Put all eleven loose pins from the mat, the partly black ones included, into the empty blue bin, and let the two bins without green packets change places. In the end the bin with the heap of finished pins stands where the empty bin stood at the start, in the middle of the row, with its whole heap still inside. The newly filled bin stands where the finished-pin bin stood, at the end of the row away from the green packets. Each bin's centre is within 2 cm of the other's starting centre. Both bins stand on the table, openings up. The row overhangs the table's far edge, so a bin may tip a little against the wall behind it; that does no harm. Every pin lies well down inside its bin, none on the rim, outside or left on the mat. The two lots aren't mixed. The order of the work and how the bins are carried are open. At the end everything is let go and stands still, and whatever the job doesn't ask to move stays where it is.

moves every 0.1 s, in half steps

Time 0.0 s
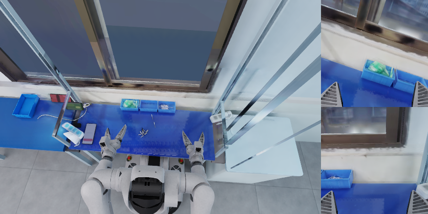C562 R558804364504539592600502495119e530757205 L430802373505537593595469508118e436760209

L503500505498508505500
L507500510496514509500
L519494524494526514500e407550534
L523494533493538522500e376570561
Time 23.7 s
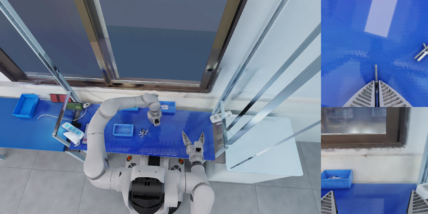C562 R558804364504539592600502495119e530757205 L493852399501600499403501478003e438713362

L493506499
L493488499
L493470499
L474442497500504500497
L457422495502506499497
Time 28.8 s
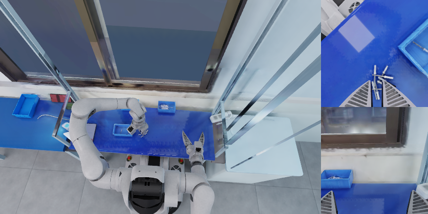C562 R558804364504539592600502495119e530757205 L470836374500600499429501571016e409701356

L506502495
hold
hold
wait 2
L492522493
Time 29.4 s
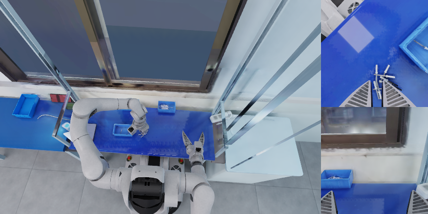C562 R558804364504539592600502495119e530757205 L470837373500600500430500572016e410702356

L485544488
L481558480
L482560478
L489550483
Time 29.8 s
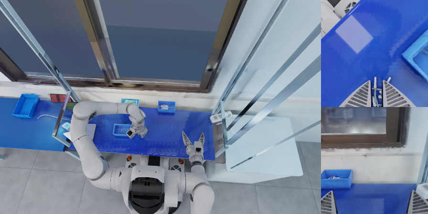C562 R558804364504539592600502495119e530757205 L467847371500600500430500572016e408708357

L496540488
L498530496
L499522498
L500512500
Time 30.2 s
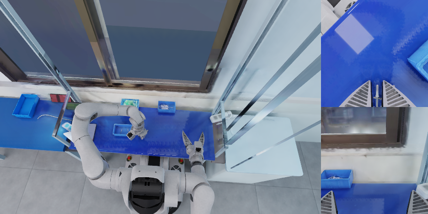C562 R558804364504539592600502495119e530757205 L466852370500600500430500572016e409711357

L500508500
L500500500
L500500500
L501494502
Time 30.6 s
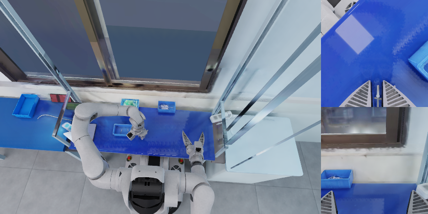C562 R558804364504539592600502495119e530757205 L466852369500600500430500572016e409711357

L501492502
L498494501
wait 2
L499500503
L497504504
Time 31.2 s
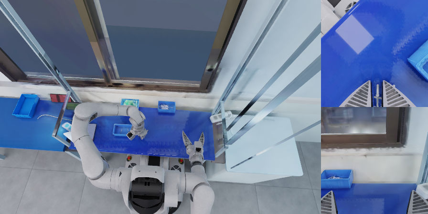C562 R558804364504539592600502495119e530757205 L466851370500600500430500572016e409711357

L496504502500502500484
L498502501500502500484
hold
hold
hold
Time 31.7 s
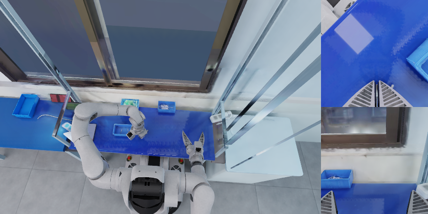C562 R558804364504539592600502495119e530757205 L466851370500600500431500572003e408710357

L500486500
L500470500
L491440505499502498497
L479420511500504500497
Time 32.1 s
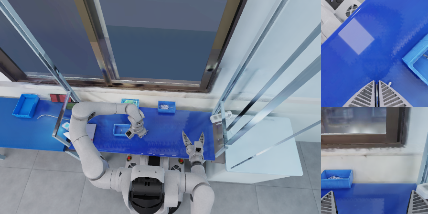C562 R558804364504539592600502495119e530757205 L465844370500600499432501573003e406706355

L456418520500510500497
L439424526502516499497
L415458532502518499497
L403488534500520500497
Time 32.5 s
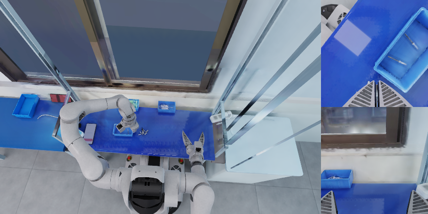C562 R558804364504539592600502495119e530757205 L451832377500600500441500581003e396700349

L396504526498520501497
L398508516496520502497
L418508506496516500497
L437504503497512499497e474478471
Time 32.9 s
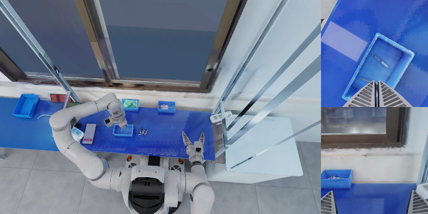C562 R558804364504539592600502495119e530757205 L433834381499600499453501588003e385704342

L468502498497506499497e493472486
L501484520
L505492511
L503498505
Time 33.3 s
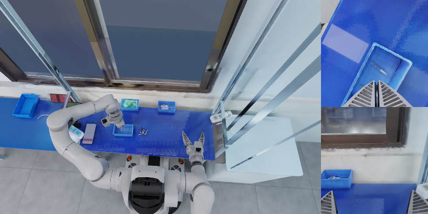C562 R558804364504539592600502495119e530757205 L430834381500600499455501589003e384701340

L502498504
L502498504
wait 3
L500530500
L500560500
